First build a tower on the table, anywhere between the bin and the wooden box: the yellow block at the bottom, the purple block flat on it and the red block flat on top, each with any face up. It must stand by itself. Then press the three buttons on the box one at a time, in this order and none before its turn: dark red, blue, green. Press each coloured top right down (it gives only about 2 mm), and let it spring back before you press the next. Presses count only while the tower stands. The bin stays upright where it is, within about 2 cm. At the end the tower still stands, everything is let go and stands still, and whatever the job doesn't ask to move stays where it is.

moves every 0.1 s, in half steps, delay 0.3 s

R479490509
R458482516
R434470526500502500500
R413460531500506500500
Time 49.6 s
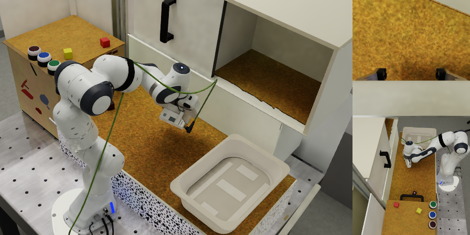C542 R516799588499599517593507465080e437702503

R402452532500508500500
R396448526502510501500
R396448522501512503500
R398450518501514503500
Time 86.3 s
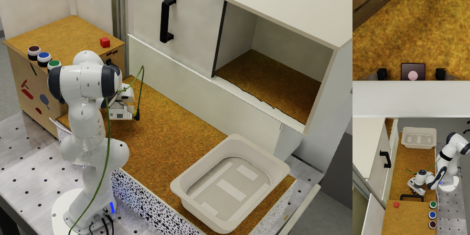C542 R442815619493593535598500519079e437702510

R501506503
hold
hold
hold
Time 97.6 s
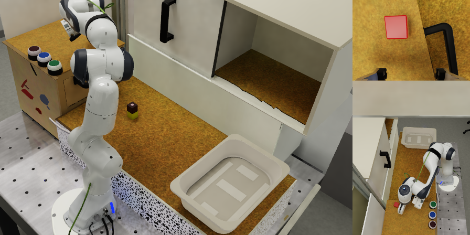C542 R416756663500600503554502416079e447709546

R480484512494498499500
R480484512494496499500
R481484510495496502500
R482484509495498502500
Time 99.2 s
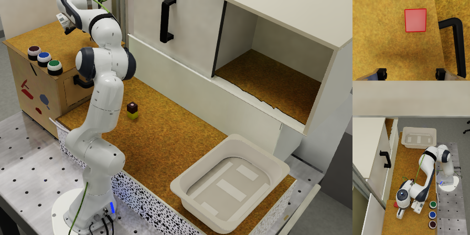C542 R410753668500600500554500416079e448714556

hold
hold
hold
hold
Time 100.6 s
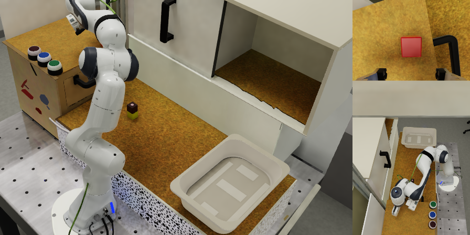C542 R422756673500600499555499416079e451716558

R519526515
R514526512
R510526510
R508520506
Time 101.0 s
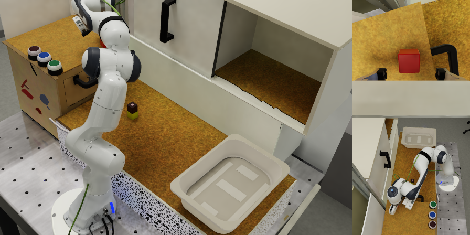C542 R427759675500600498555498416079e453718560

R507522504
R504522500
R504526500
R503526499
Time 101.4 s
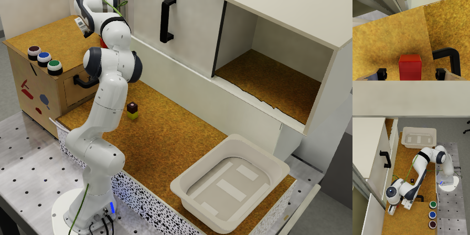C542 R428762677499600498555499416079e454719561

R504522497
R505516498
R505512498
R505510498
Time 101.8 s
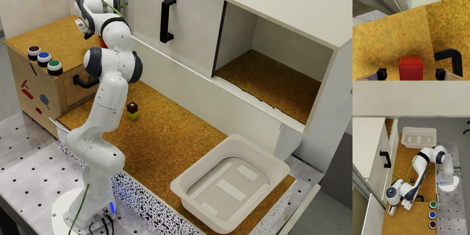C542 R428764677499600498555499416079e454719561

R505508498
R505508498
R505508496
R503504495
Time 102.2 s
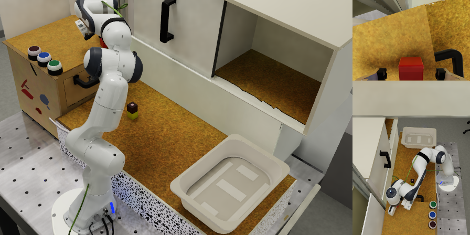C542 R428765677499600498555499416079e454719561

R499498493
R498494492
R498490492
R498492495
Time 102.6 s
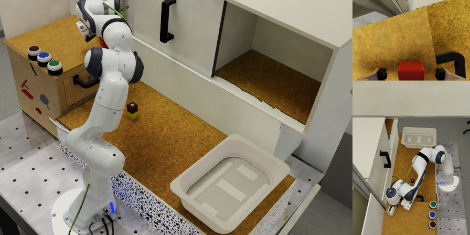C542 R429767677499600499555500416079e455719561

R500496496
hold
hold
hold
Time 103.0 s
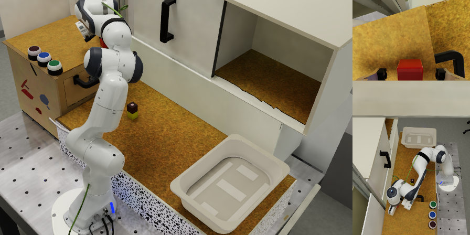C542 R428766677500600500555500416079e455718560

hold
hold
hold
hold
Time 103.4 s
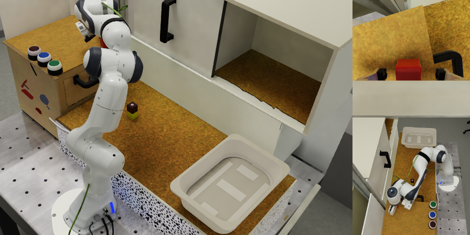C542 R429766676500600499555499416079e454718559

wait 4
R499500502502500501460
R499500502502500501460
R499500502500500500460
R500502500500500500460
R500502500500500500466
R500502500500500500466
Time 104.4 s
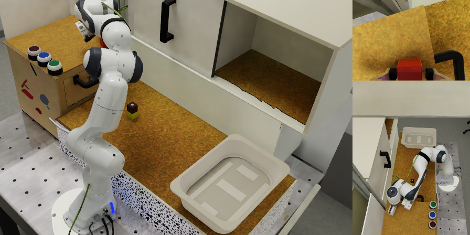C542 R428766677499600500555500416035e454718559

R500502500500500500466
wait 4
R503476495
R505450491
R520440467
R534434441
R546450418497496496490
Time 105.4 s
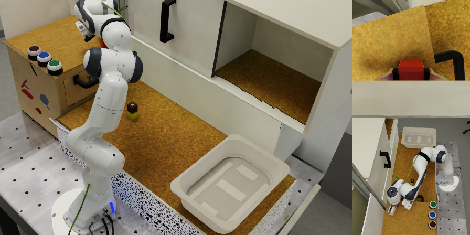C542 R428765677499600500554501416035e454717559

R550470402498494492490
R549494395498492490490
R546510396500490491490
R545520397501490489490
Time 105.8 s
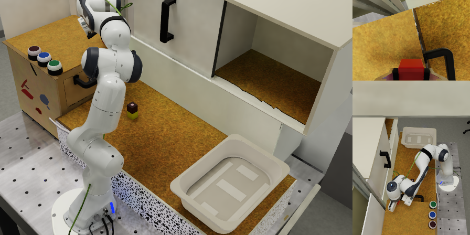C542 R432758671496600500555503416035e453713553

R546524400502490488490
R545526402502490488490
R544526404502488488490
R545524406504488488490
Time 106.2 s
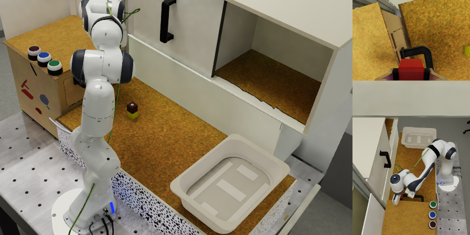C542 R439760658494600499559502419035e446706539

R543524410504488488490
R541524411505488491490
R537526413505488491490
R532528413505486491490
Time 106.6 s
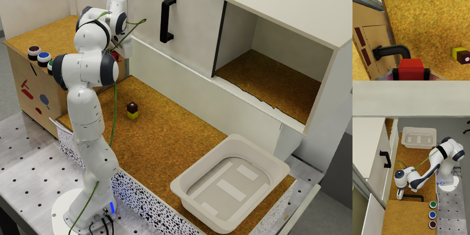C542 R446766646496600498563501423035e434703528

R529528416504486493490
R524530416504484493490
R523530417503484495490
R522530419503484495490
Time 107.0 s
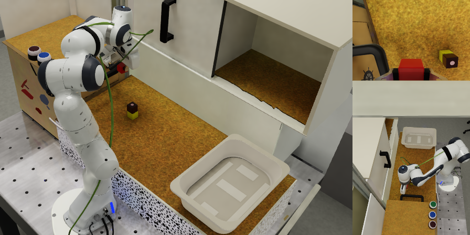C542 R455774632497600498567501426035e423703519

R522530419505484496490
R521532423505486496490
R517532425505488496490
R506520446505490496490
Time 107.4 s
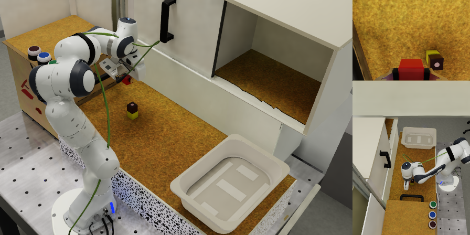C542 R462781621498600498571500430035e418705512

R501518455505490496490
R496516464503492495490
R497516467502492496490
R492508477502492496490
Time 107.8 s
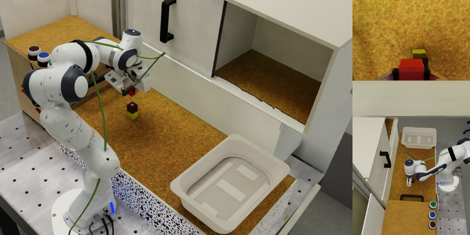C542 R466787612498600499573501431035e415706508

R490508485504492497490
R486506493504492497490
R485506494504492497490
R484506496504492497490
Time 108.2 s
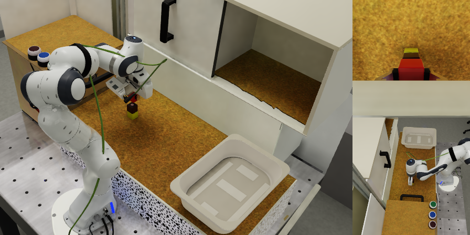C542 R468791607499600498573500432035e413706506

R483502498503492499490
R482500500503492499490
R481502501503492499490
R482504504503492499490
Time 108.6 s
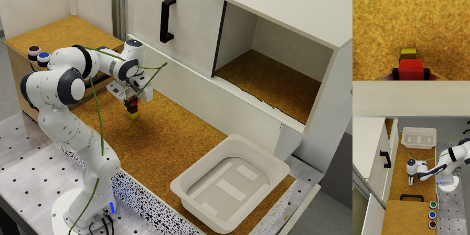C542 R469794606499600499573500432035e413706506

R481500506501492498490
R480496508501492498490
R479492509501492498490
R479492509501492498490
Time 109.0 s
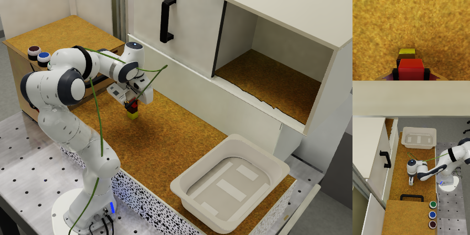C542 R469796605499600499573500431035e413706506

R479492509501492498490
R479492509501492498490
R482492509501494498490
R490492506
R496492503
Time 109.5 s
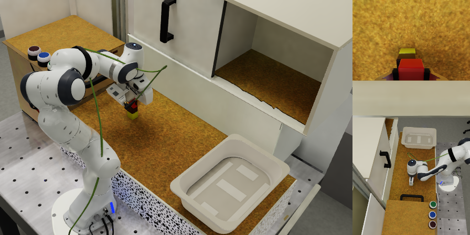C542 R468797605499600499574500433035e413706506

R502492501
R502492501
R502494501
R503496499
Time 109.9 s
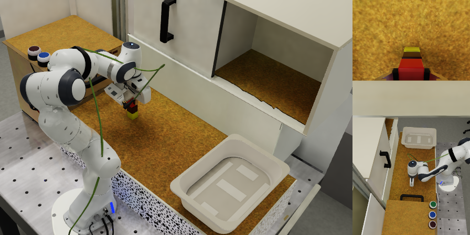C542 R466796606500600500575500434035e413706505

hold
hold
hold
R501506498
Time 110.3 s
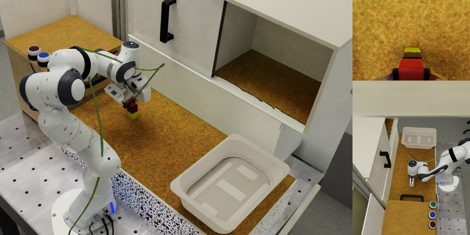C542 R467796606500600500575500434035e413707505

R503512499
R503518499
R503518499
R503518499
R503516499
R503516499
R502514501
R503512504
R503508504
R503508504
R503508504
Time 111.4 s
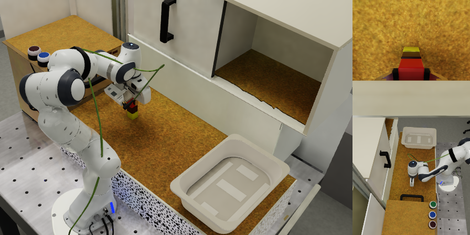C542 R467797605500600500575500434035e413707505

R501508503
R501508503
R502504501499500502529
R500500500499500502529
R500496500499500502524
R500490500502500501506
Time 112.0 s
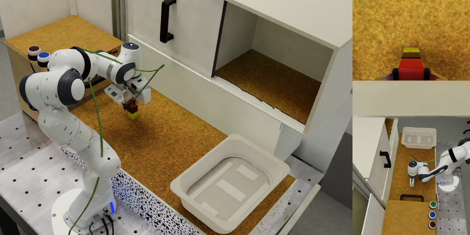C542 R467797606501600500575500434040e413707505

R497462501
R496436503
R478398507
R460368508
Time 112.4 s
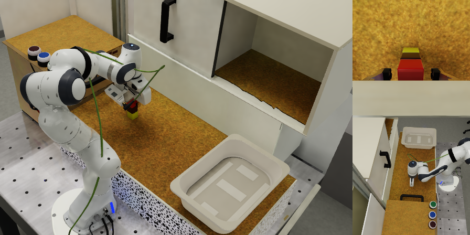C542 R467798605500600500575500434064e413706505

R433364512
R409374513
R398402514501502498500
R393424514
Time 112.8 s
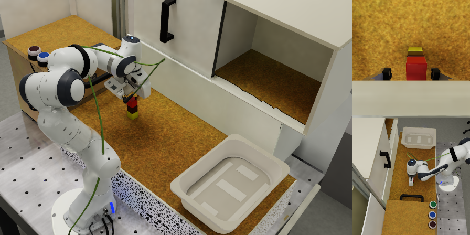C542 R465788608499600500575501434064e412707504

R396440513501502503500
R399446515
R402446514
R402444514502502505500
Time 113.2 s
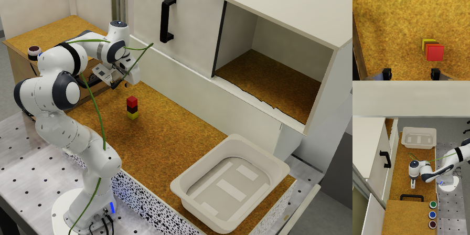C542 R452776613500600501575500434064e409708500

R399444515
R399444516
R399446516502500505500
R398448518501500507500
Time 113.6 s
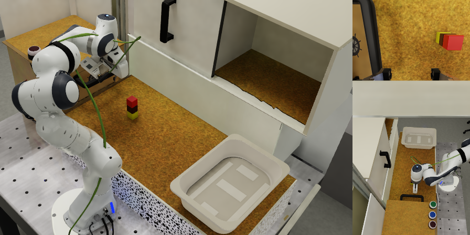C542 R440771617500600502575502434064e408709500

R398448518501500507500
R399450519500500509500
R398452521498500508500
R399452524497500510500
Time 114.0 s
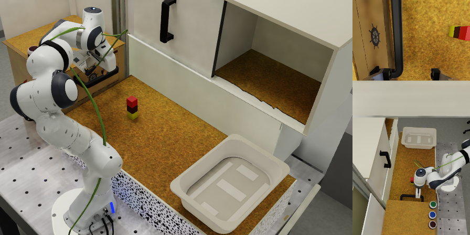C542 R425765621500600504575503434064e407709500

R399454524497500510500
R400454526496500512500
R401454524496500512500
R403454525496500512500
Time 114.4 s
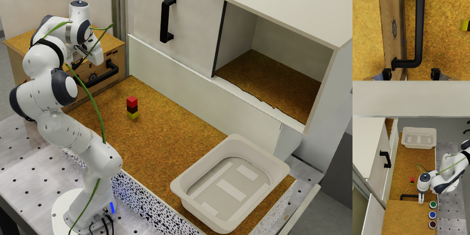C542 R411760625499600506575504434064e407709501

R405454526495502509500
R407454526496502507500
R411456527494500506500
R413456527
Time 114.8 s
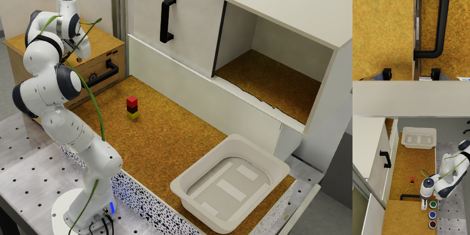C542 R399757629497600507575507435064e409708505

R415456528496500503500
R414456529
R416458530
R415458532
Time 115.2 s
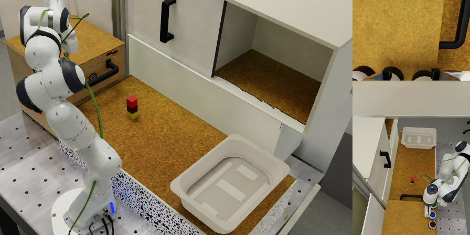C542 R385754633494600508575510435064e411707511

R424460528497500505500
R443460522496500507500e535498562
R445458523499500506500e482512543
R443466522
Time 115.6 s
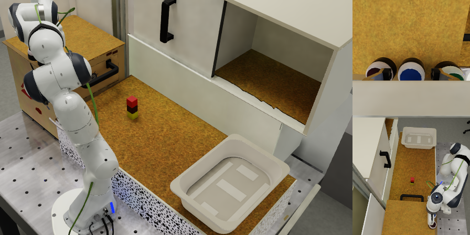C542 R369751638495600508575509435064e415706522

R438474519
R440486516497502494500
R446504517499502488500
R455514517500502487500
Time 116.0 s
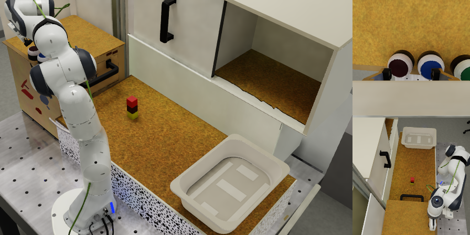C542 R361746642487599507575515435064e415707529

R461518513499500488500
R469514511498500490500
R480506508498498492500
R489504503498498492500
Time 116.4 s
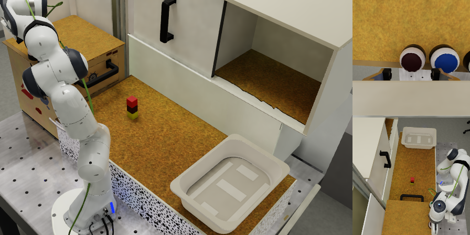C542 R354748644489599508574514434064e408710531

R493506501498498495500
R494510499
R494514499
R494516499
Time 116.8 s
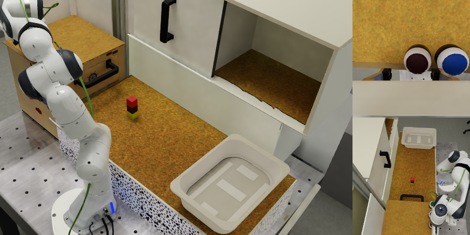C542 R352750646490599508574512433064e405712532

R494514499
R492512498
R491508500
R491506500
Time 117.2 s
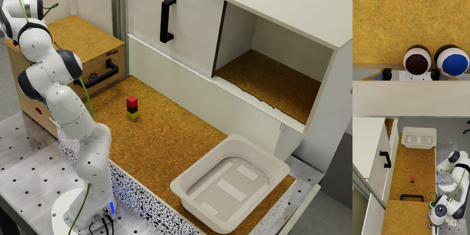C542 R352751645491599508573512433064e405712532

R493506501
R493506501
R495504502
hold
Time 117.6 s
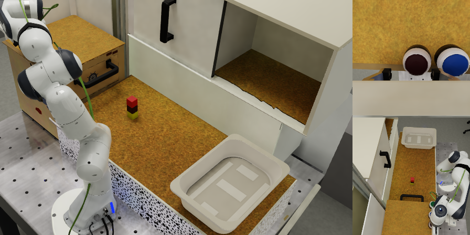C542 R352751645491599507574512433064e404712532

hold
R500494500
R499492497
R500492496
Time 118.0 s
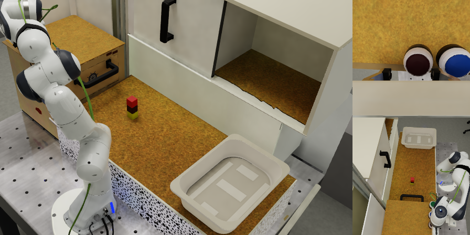C542 R351753645491599507574511434064e403713532

R501496494
R501498494
R500500496
hold
